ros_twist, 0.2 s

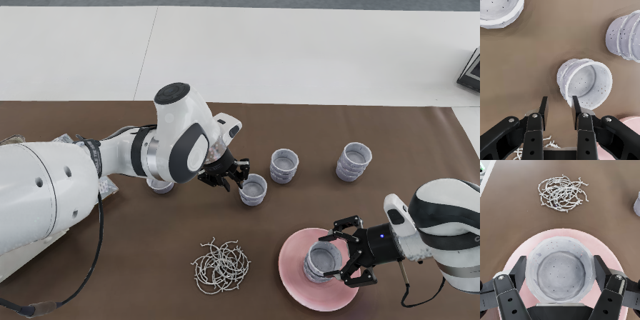R 361 -186 96, -2 76 -65, 100 -3 -6, 77. L 557 19 78, -2 -33 -95, 4 -94 32, 33. Camera 151 16 792, 56 -2 -83, 0 -100 2

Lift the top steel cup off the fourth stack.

right_twist: {linear: {x: 0.000, y: 0.000, z: -0.021}, angular: {x: 0.00, y: 0.00, z: 0.00}}
right_gripper: {position: 0.037}
left_twist: {linear: {x: -0.002, y: -0.012, z: -0.028}, angular: {x: 0.00, y: 0.00, z: 0.00}}
left_gripper: {position: 0.032}
